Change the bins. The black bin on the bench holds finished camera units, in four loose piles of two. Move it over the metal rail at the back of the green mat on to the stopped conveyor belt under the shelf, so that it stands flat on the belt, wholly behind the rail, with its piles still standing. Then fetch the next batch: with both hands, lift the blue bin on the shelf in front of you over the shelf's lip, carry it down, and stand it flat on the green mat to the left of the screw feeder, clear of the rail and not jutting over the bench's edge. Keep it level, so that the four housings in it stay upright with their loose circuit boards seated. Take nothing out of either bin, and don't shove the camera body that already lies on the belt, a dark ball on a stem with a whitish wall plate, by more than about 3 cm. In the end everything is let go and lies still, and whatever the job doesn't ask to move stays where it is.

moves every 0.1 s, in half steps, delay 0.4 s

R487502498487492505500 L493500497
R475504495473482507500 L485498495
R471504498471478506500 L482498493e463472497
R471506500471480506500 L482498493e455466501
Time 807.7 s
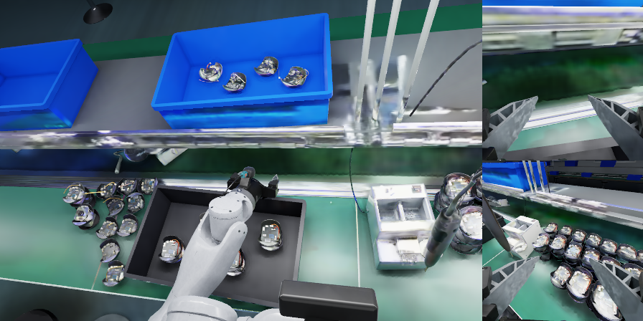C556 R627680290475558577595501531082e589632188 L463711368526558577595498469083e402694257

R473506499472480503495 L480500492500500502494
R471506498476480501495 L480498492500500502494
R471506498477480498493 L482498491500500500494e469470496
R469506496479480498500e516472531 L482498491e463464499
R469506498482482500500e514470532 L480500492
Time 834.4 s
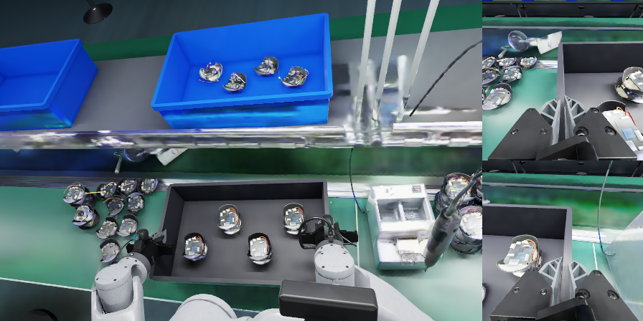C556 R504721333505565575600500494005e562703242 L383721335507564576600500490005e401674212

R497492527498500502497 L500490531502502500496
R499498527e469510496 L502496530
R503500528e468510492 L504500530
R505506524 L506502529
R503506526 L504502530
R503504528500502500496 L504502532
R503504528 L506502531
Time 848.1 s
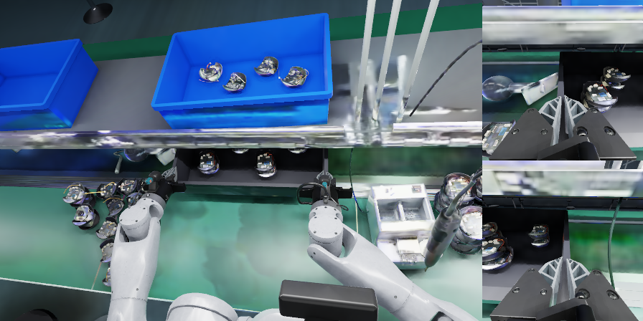C556 R509715369515539591599500484005e556703257 L390715387514539591599499485004e388680252

R498498529 L498500531
R500498529 L500502531
R500498529 L500502531
R500500529 L500504529500500500497
R500500531 L498504529
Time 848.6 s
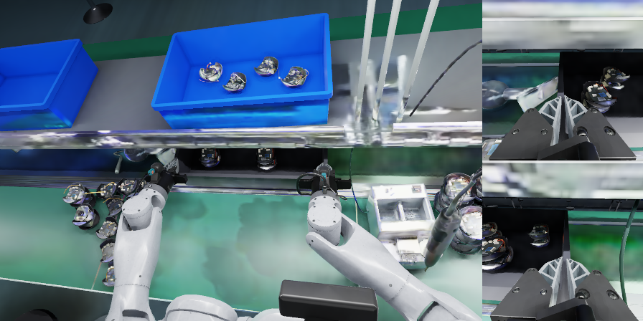C556 R509716376515539591599500484005e554702261 L390715395515539591599499484004e388681259

R500500531 L498504529
R499500525 L499504525
R500500518 L500504518
R500506518 L500512518
R498512523 L498518523
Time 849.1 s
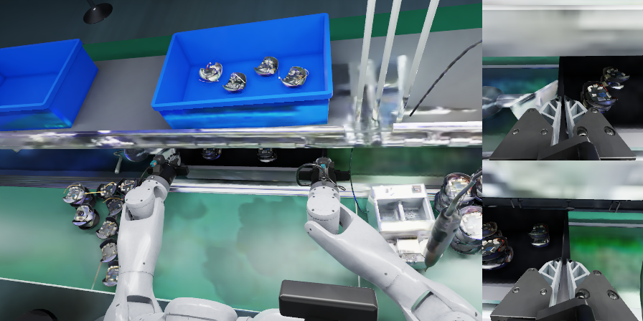C556 R510716383515538591599499484005e553701266 L391715402515538591599499484004e390681266

R498510519 L497514517
R499508515 L498512513
R498512513 L498516513
R498512511 L498518511
R498510509 L497516507
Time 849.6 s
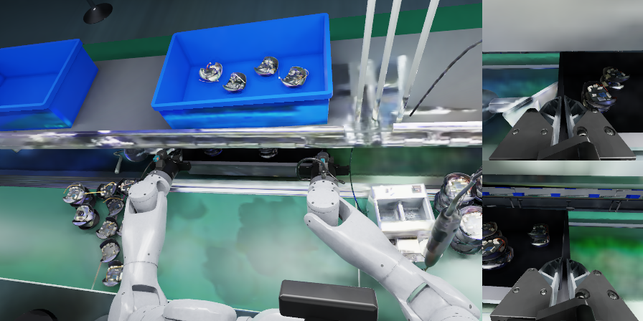C556 R511718388515539591599499484005e552699269 L392717407515538591599499484004e392682272

R497506507 L497512505
R499508504 L499510504498500500497
R500506500498500500526 L500504502498500500527
R500506498498500498527 L500500500498500500527
R496500491496500501520 L498500490496500501518
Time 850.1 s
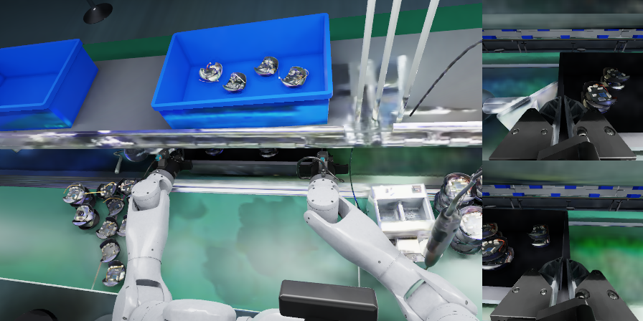C556 R511721390515538591599500484005e551699270 L392720410515538591599499484004e393682275

R495490487 L497498482
R496494489 L497504484
R499498486 L497506482
R500496480 L495504476
R498490478 L495498474
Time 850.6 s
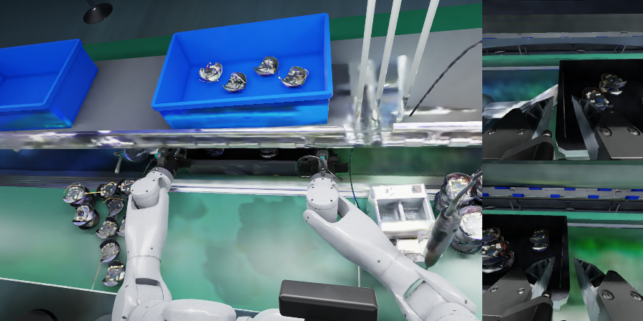C556 R511718390516537591599499483030e551699271 L392717410515537592599500484029e393682275

R498492478 L495500473
R497492476 L495500473
R497492476 L495500473
R497492476 L495498473
R499500484 L496506478
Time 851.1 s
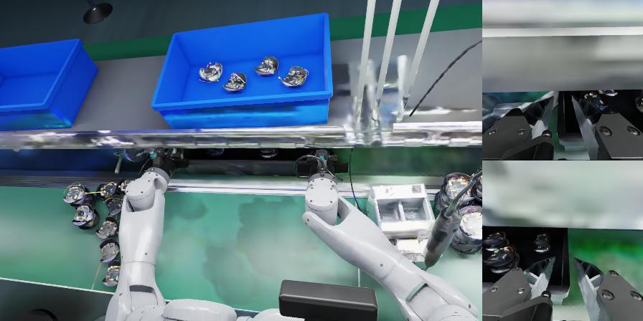C556 R510713387516537591599500483030e551699269 L391712407515537592599500484029e390681271

R498510492 L495516487
R499514494 L496522493
R501514496 L496522493
R499514496e511496502 L496522493
R499514496 L496522493
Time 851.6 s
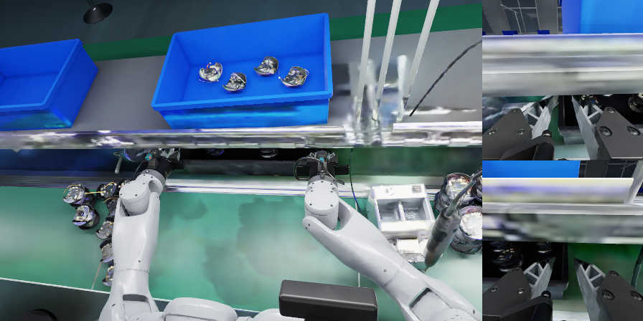C556 R509708383516537592599500483030e552700268 L391707403515537592599500484029e388679266

R502506500 L499518494
R502506500 L499510496
R500504498 L500506498
L500504500
hold
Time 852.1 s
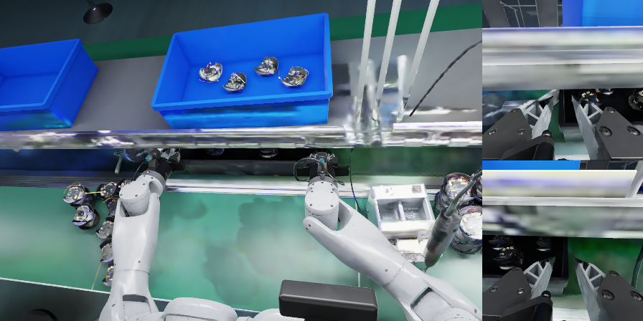C556 R509710383515538591599500483030e553700268 L390709402515538591599500484029e388679266

hold
hold
hold
R496494491 L498494490498500500500
R494488481 L496488480494500501500
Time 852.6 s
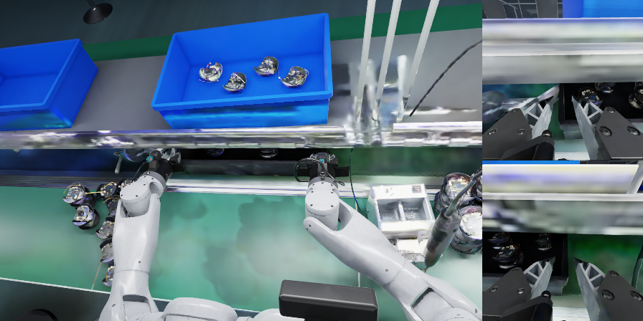C556 R509710383515539591599500483030e553700268 L390710402515539591599500484029e388679266

R491486475 L493482477494500501500
R493488473 L491480477494502501500
R491488473 L491484477493502504500
R491488473 L493482477493500504500
R491488473 L495482476492500502500
R491488473 L494482479494500501500
R494484479 L494478481495502503500
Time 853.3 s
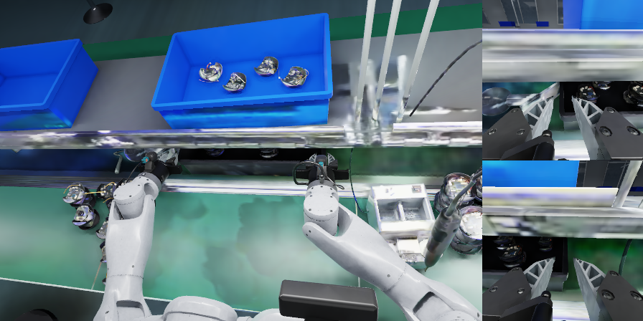C556 R508706378516538591599500483030e553701266 L389707397515544588599499483029e386677262

R495478485502498500500 L497478482495502503500
R496474489 L497474484495502503500
R496474489 L497476482494502501500
R496474489 L495474485494502501500
R494472489 L495476485495500503500
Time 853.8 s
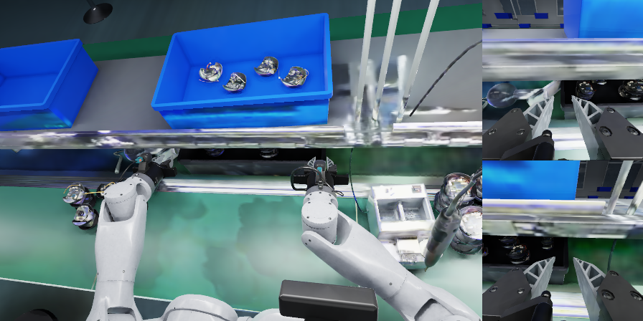C556 R507702373515538591599500483030e553701264 L387703392515550585599499483029e383673259

R494472489500498502500 L497474484495500503500
R492472489 L497476484494502501500
R495472495502500502505e478508490 L496472491495502503506e485470499
R496470499502500502505e476506492 L497470495496502503506e484466501
R496472499 L498470498496502503500
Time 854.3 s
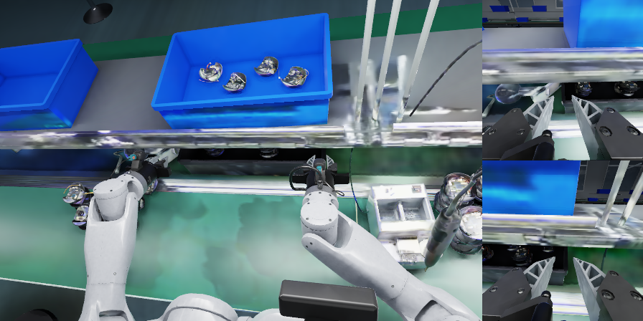C556 R506696370515537592599499484030e552702264 L386698387515556582598500483029e381670258

R496470501503498504500 L498472498
R496466503 L500468498496502503500
R499468504 L500466498e487464505
R499466504 L500466500498502502500e484460503
R498466502502500502500e478500504 L498474498495502503500
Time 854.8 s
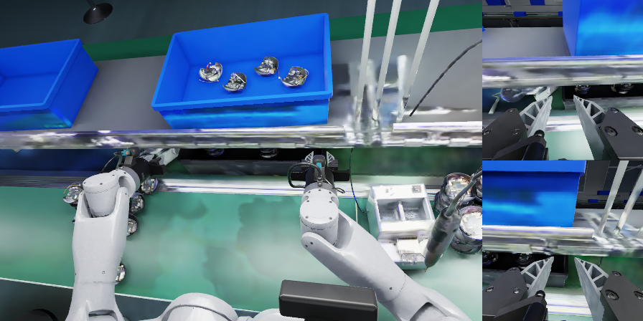C556 R506689369514536592599500484034e548702263 L385692385515560579598499482035e378664257

R497466505505500503506e478500504 L498474502496502503505
R497470507505502503506 L498470509500502502506
R498470509 L498470509
R500468510 L498468509e492464510
R500470510502502502500 L500468510e492460510
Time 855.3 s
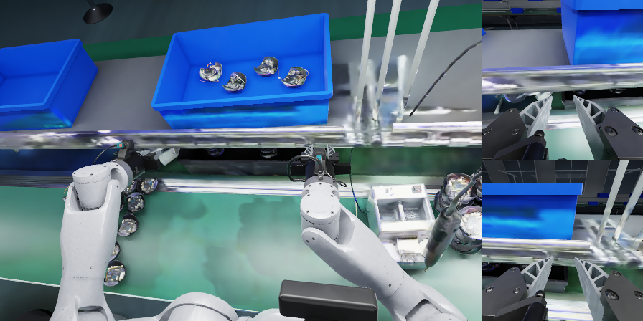C556 R506681370514535593599501485035e546702266 L385685385516563576598500480036e375657259

R500470510 L498474509497500505500
R498470511502502502500 L498476509
R500470510505500503500 L498472511
R500472512504502501506 L496470511500502500505
R501472514502502502506 L496470513500502500505
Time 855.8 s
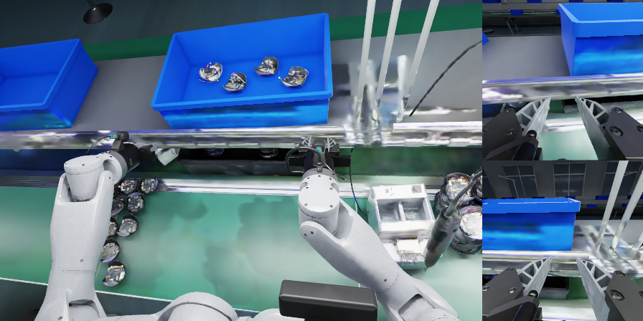C556 R506674372515533593599502483040e542701269 L385678386516563576598500479040e374650261

R499470515502504502500 L497470515
R501470514 L500472512
R499472515504502501500 L500474512
R501472514504504501500 L498474513
R501472514 L498472513
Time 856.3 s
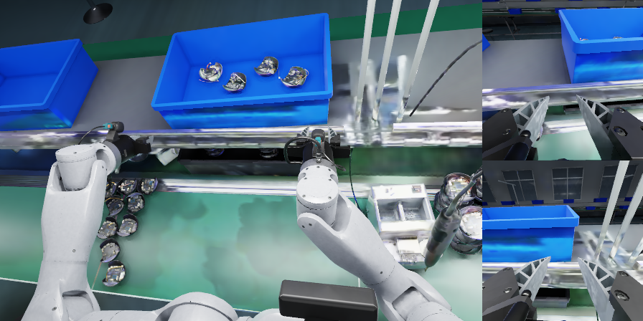C556 R506667375516530594598504482045e539699273 L385671389517564575598500478045e373645264

R501470514502504502500 L498474513
R501472516504506501500 L499474515
R500476518504506501500 L501474516
R500476520502506502500 L501474516
R502474520502506502500 L499476516
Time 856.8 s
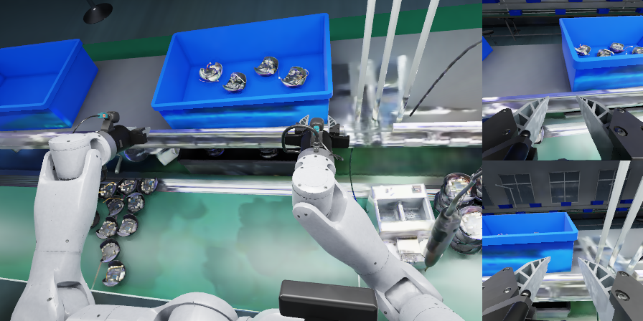C556 R507660378519528594598505479045e536696277 L385665392517564575598500478045e373639268

R502474520502506502500 L499476515
R502474520502506502500 L501476514502500502500
R502474520504506501500 L501476516
R502474520504508501500 L501478516
R503482524500508500500e476482515 L502480518
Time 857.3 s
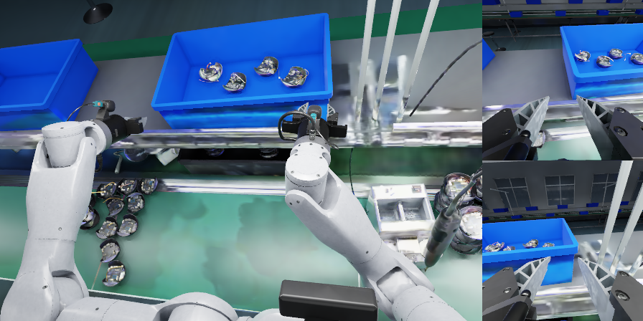C556 R507655383523526594596506474045e533692282 L385658396517564575598500478045e374632271

R501486526498506500500 L502482520500498500500
R499490527498506502500 L504484522
R502488528498506502500 L502484522
R502486528498506500500 L502482522498498502500
R503486528498506500500 L504482522
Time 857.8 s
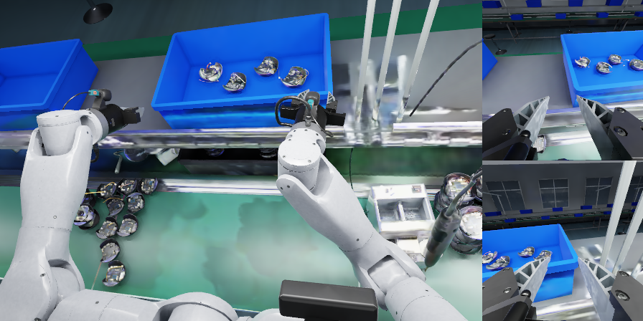C556 R508650388530525592594507468045e529688287 L385652400517563576598500479045e375626274

R503486526498508500500 L504482522
R503488526498508502500 L504482522500498500500
R501492526496502503500 L507488525
R503498528494500501500 L509494527500498502500
R506502529492500502500 L509500527
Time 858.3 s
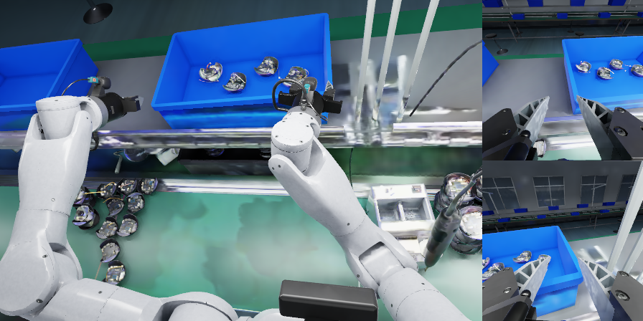C556 R509648395535527590592507462045e526682291 L386648405516563576598500480045e378619279

R503502528492498502500 L509498527498498502500
R503500528492498502500e511472522 L509498527e523472526
R503502528490498502500e513468524 L512498528500498500500e525472526
R512498530492502500500 L507500527498496502500
R512500528492502500500 L507500525
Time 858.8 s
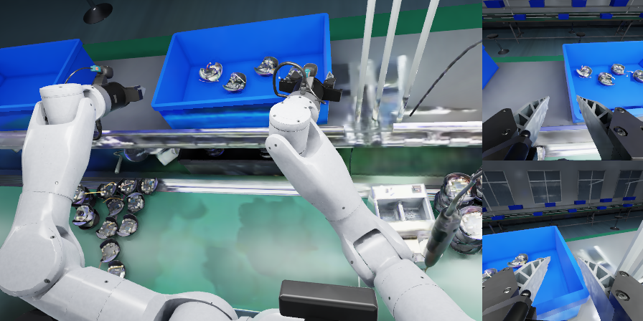C556 R511647402536531588591506460045e524676296 L388646411514563576598500482045e382614285

R507502527492496502500 L511504524
R503502528490492502500 L511506526
R509504527488494502500 L514508528500498500500
R512504528488494502500e525464522 L514506528
R510504529490494502500e529462523 L513508526
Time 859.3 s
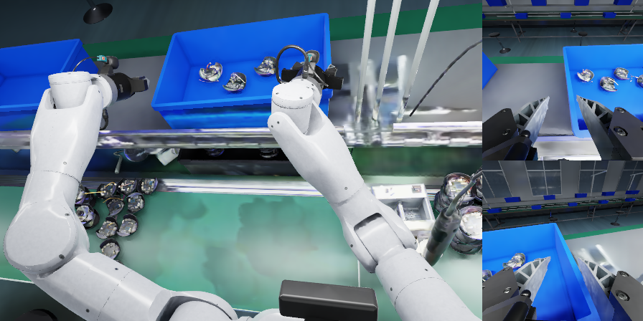C556 R513648409535538585592505460045e526669301 L391646417512564576599500484045e388609291

R522498528492498500500 L511508526500498500500
R513502526490494500500 L513508524
R511502522490492500500 L513508522
R510502520492494502500 L510508520
R510502520492494502500e527464513 L510508518
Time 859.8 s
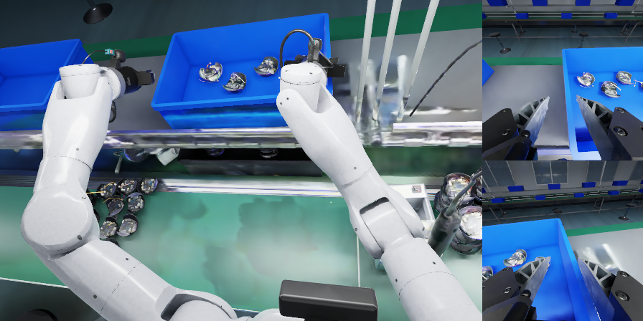C556 R514650416529548583594503466045e529662305 L393647424512564576599499485045e393609297

R507502517492494500500e529462513 L509506516500498500500
R520494517495498497500 L509506515
R511498516496496499500 L509506515
R507502513494496501500 L507504513
R506502511494496501500 L508504511
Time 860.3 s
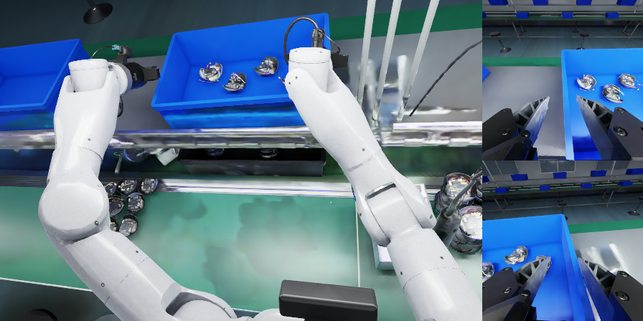C556 R515651421522555581596502472045e532654308 L395649429511564576599499486045e397610302

R504500509e515472505 L506504511
R504502507496496499500e517472505 L508504511
R514498509 L506504509e514494507
R508498509496498499500 L508504509
R504500509 L502504508501498504500
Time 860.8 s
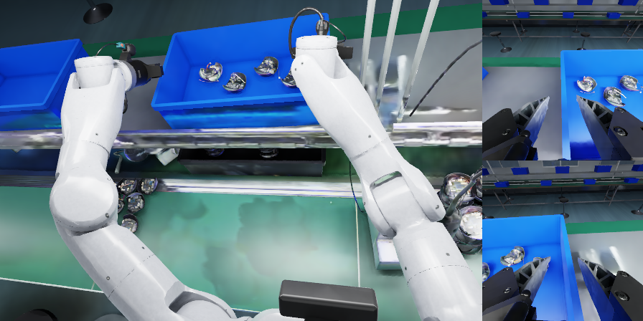C556 R517651425519558579597502475045e535648310 L397650431510564576599499487045e400610305

R500500508496496501500 L504502509
R497502507496494501500e507476503 L507506507
R499502506e509474502 L508504509
R512498510497498496500 L506504509
R510498508 L506504509
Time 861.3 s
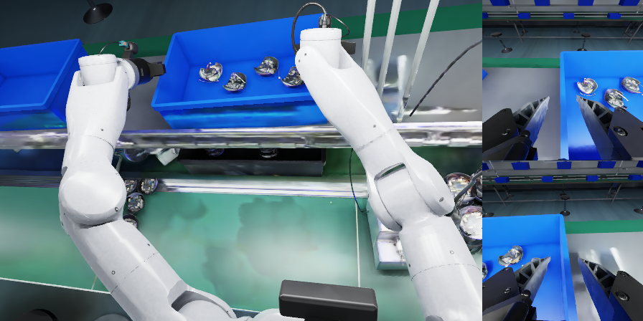C556 R519651427518561577597500477045e537642310 L398650433510564576599500488045e402610307

R504498507496498499500 L508504509
R495500505 L505502507
L505502503
R494500499
R494502499
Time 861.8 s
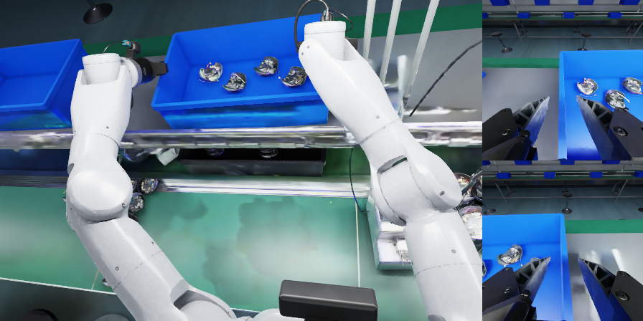C556 R520652429516563576598500480045e538637311 L399651435509564576599500488045e404611309

R496502499
hold
hold
Re520478500
Re534452497
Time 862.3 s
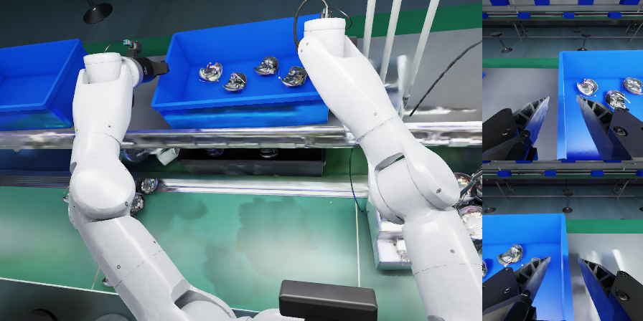C556 R520652429515564575598500480045e537635311 L399652436509564576599500488045e405611310

R525486505503502493500e534434495
R530482506505504493500e522426489
R534474509507508496500e509418486
R537466513510510500500e498408482
R541462512510510500500e497424484
R541462512510510500500e497442486
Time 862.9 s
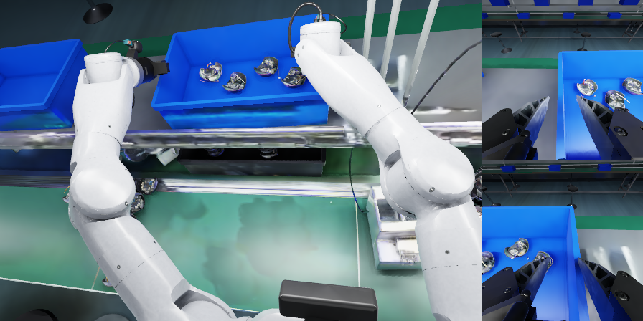C556 R515656428511567574599500485045e540628310 L399652436510564576599500488045e405611310

R542460514510510500500
R542460514510510500500
R537464513509510504500
R537466513507510505500
R537468513507510505500
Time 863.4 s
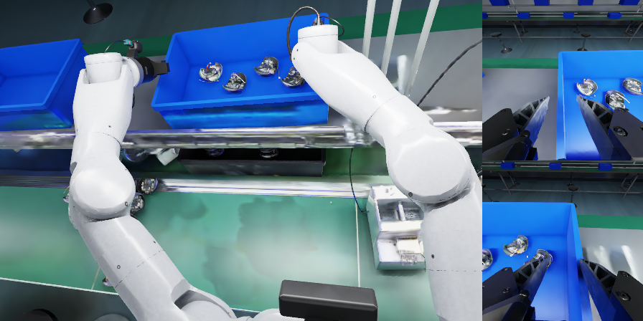C556 R514657428512567573599498485046e539619309 L399652436510564576599500488045e405611310

R535468511509510504500
R530478508507506503500
R521488504
R511494502
R502496502
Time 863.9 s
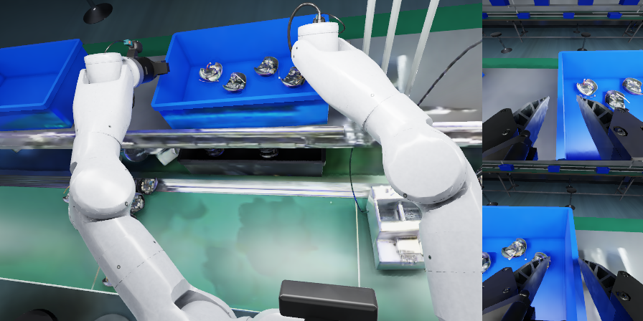C556 R516654429514565575599498483046e538617308 L399652436510564576599500488045e405611310

hold
hold
hold
hold
hold
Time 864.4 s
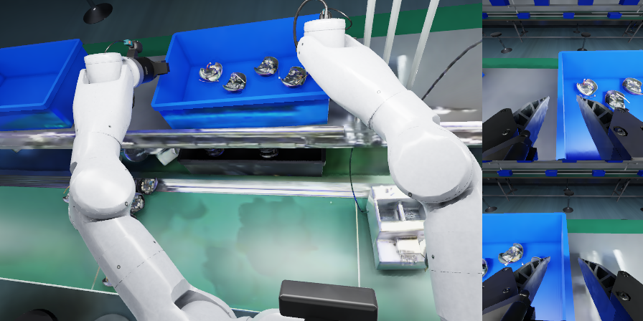C556 R519652429515564575598499481046e540616308 L399652436510564576599500488045e405612310

hold
R498508502 L502506510
R499516506498500502500 L506514519498498498500
R502518508 L506516519
R503524505 L503520514
R503530504 L498526511
R503534504 L500528508
R503534504 L500526508
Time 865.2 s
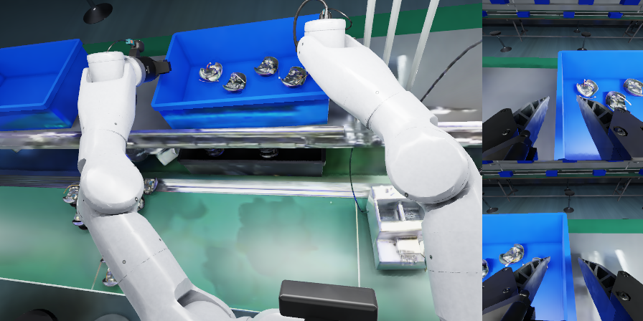C556 R519653430514564576598501481046e539617308 L400653438510564576599499488045e408614313

R502532502 L500524508
R502528502 L499522504
R502526500 L500520500
R506516499500502498460 L500510500500500500460
R506508499500502498460 L500504498500500500460
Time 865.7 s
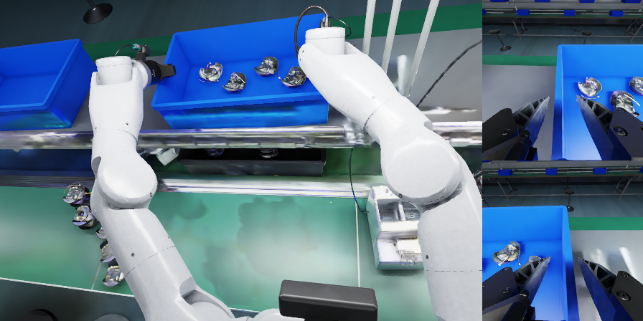C556 R519659431514564575598501481046e538620309 L400660441509565576599499488045e411618316

R508504500500500500468 L500500500500500500470
R506504501498500500487 L500498500500500500490
R498504500 L504498501
R498504500 L504498501
R498504498 L504498501
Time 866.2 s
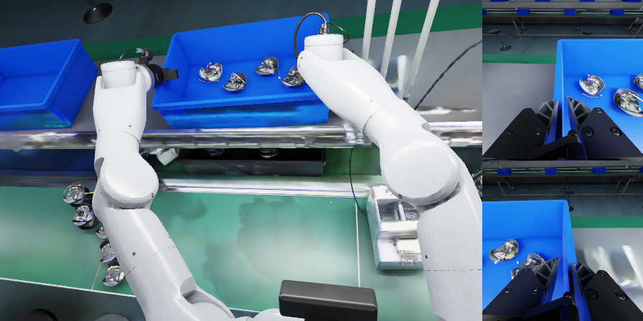C556 R519662431515564575598500481009e538621309 L400663441509564576599500489008e411620316

R498492498 L504486499
R498480498 L504474499
R497470496 L504464499
R496462499 L503456504
R496456501 L503450505
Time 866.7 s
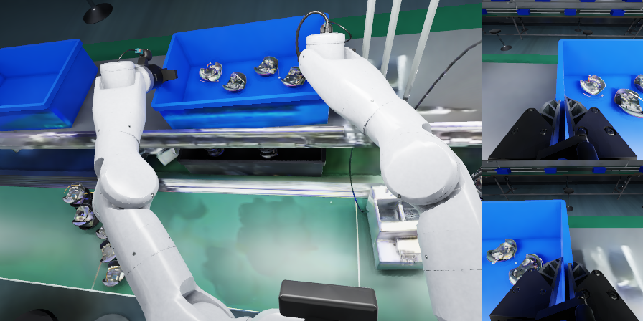C556 R520662432515564575598500481005e538621309 L400663441509565576599499489005e411619316

R496456501 L503452505
R496460501 L503456504
R496470501 L503468504
R496482501 L503476505
R496488501 L503484505
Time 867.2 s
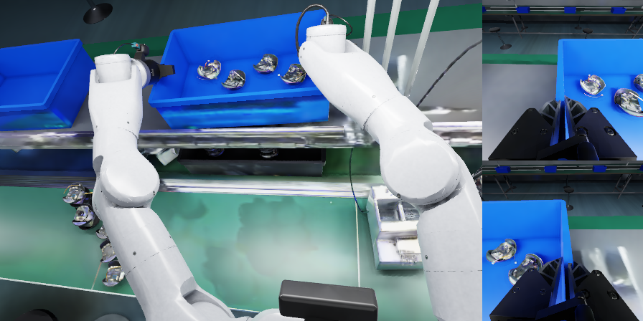C556 R520658431514566574598500481005e538619309 L400658440509566574599500489005e412618316

R496488501 L503486505
R496488501 L503486505
R496488501 L503486504
R496492501 L503490504
R496492501 L503490504
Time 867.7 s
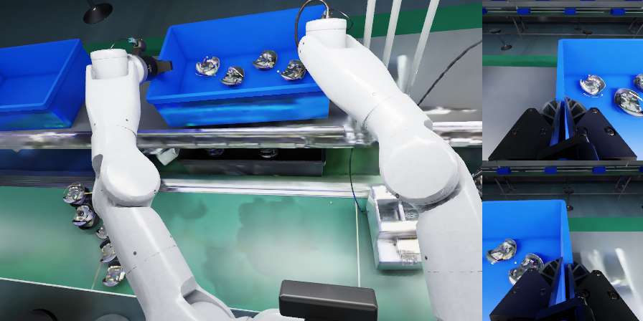C556 R520655431514565574598500481005e537618309 L400655440509566575599500489005e412617316

R496492501 L503490504
R496494501 L503490504
R496494501 L503490504
R498494500 L503492504
R498494500 L503494504
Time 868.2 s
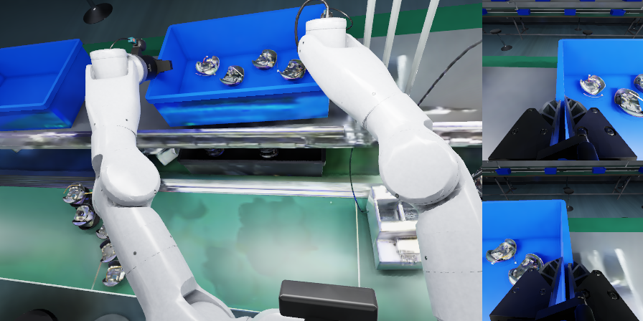C556 R520654431515565574598500481005e537618309 L400654440509566575599500489005e412617316

R498496500 L502494502
L502496502
L502496502
L502496502
L502496502
L502496502
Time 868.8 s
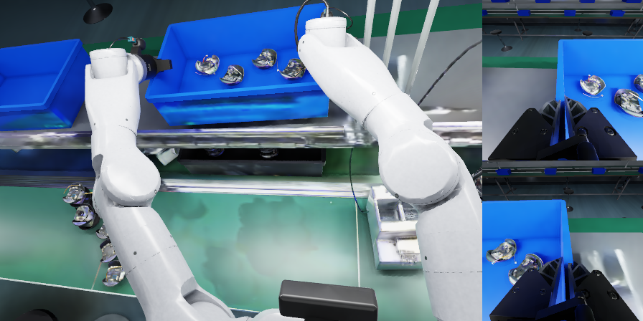C556 R520653431515565575598500481005e537618308 L400654440509565575599500489005e412617316

L502496502
L502496502
L502496502
L502496502
R489494494 L493490495
R479490488502500500496 L484486491504502499496
R473486485 L479480488
R484490491 L488486492
R484492491 L488490492
R477496488 L484494489
R473494487 L477492486
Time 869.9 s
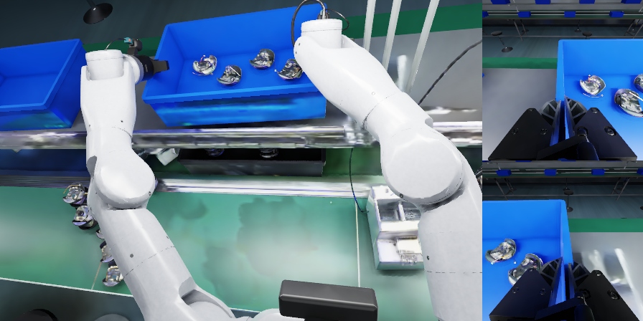C556 R517652429515564575598500480006e538617308 L397653439509564576599500488005e410616315

R473494487 L477492488
R471494485 L477492488
R471494485 L477494486
R471492485 L475492487
R471492485 L477494488
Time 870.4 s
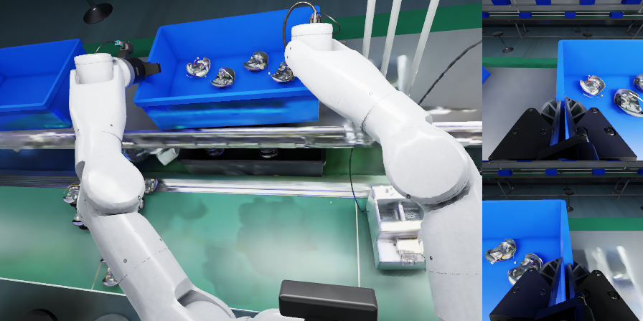C556 R513652426515564575598500480005e538614308 L392651436509564576599500488005e407614312

R471494487 L475494489
R469496486 L473494487
R467496486 L473496487
R469494486 L473496487500502500497
R469496486 L473494487
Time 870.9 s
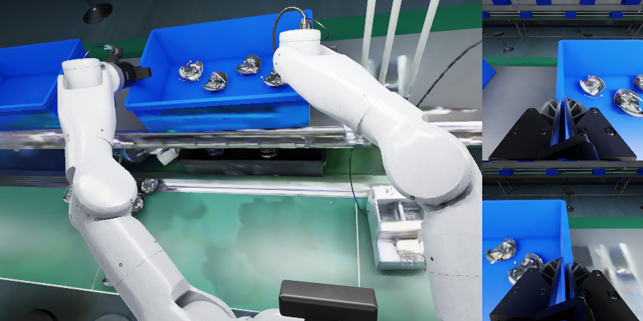C556 R507651423515564575598500480005e538613307 L386651433509564576599500488005e404614310

R469496486 L473498489
R469496486 L475500489
R469494488502500500496 L475500487
R469496486 L475500487
R471496485 L475498487
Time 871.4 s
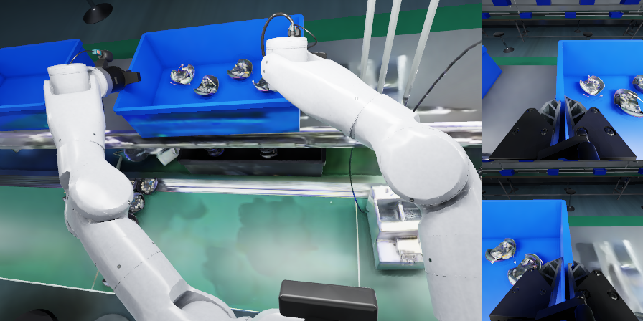C556 R500651419515565575598500480005e536612306 L380650430510564576599500487004e402614309

R471494485 L477500486
R471494485 L477502484
R470496483 L475502485
R470494483 L475500485
R470494483e488508502 L475502487
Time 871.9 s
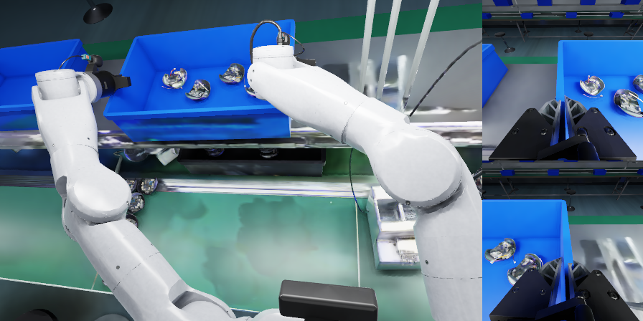C556 R493651415516564575598500480005e533611306 L373649426510564576599500487004e401615308

R471496485500500500496e488512502 L475502487500502500497
R470502483 L476502482
R476502480 L480502482
R477500478 L484500479
R479496478 L484498479
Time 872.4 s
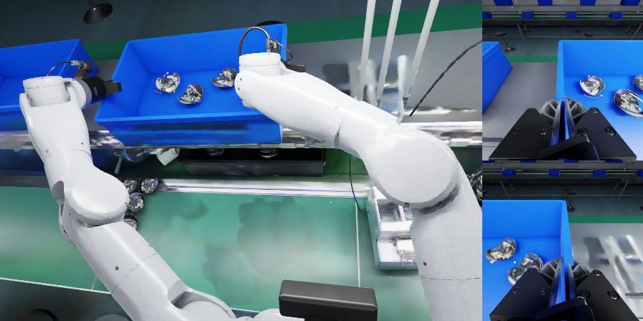C556 R487650411516564575598499480005e532611306 L367649423511564576599500486005e399616307

R479496478 L484498481
R480496480 L484498481
R478496480500502500496 L484500479
R478496480 L484498479
R479496478 L486498480
